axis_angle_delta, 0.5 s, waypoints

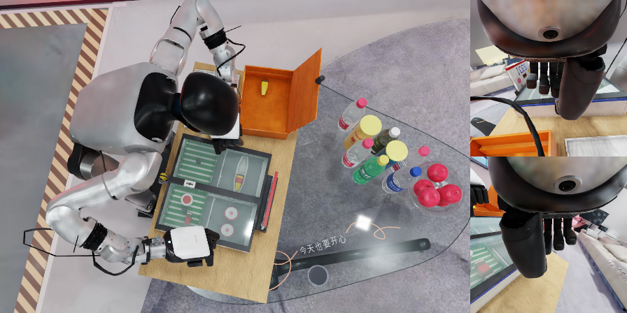R 145 -282 298, 20 -16 -97, 85 52 9, 33, tips 6 90 208, -10 171 200, -14 78 131, -32 79 122, -52 87 115. L 150 58 249, -18 -6 -98, 7 100 -7, 16, tips -58 -102 196, -70 -161 185, -50 -79 119, -66 -79 108, -83 -83 96. Camera 234 -315 1457, -4 27 -96, 99 16 0

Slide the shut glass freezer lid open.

right position: 0.0 0.0 0.0; gripper: 4.1; thumb: 0.0 0.0 0.0; index: 0.0 0.0 0.0; little: 0.0 0.0 0.0
left position: -0.4 -5.4 0.1; gripper: 0.0; index: 0.0 0.0 0.0; middle: 0.0 0.0 0.0
